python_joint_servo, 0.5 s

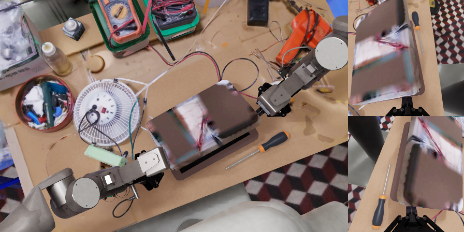R joints 76 84 -116 -104 19 -13 51, 240 -271 132, -13 54 -83, 97 23 0, 0. L joints -66 51 116 -119 -41 17 -9, 220 -4 128, -3 -70 -72, -100 5 0, 0. Camera 139 5 1097, 18 -8 -98, -41 -91 0
right.servo_j([1.329, 1.467, -2.022, -1.820, 0.333, -0.235, 0.896])
right.gripper.move(0.000)
left.servo_j([-1.153, 0.886, 2.031, -2.073, -0.719, 0.297, -0.165])
left.gripper.move(0.000)

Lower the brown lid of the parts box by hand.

right.servo_j([1.219, 1.393, -2.098, -1.743, 0.279, -0.313, 0.725])
left.servo_j([-1.014, 0.814, 2.066, -1.968, -0.636, 0.217, -0.091])
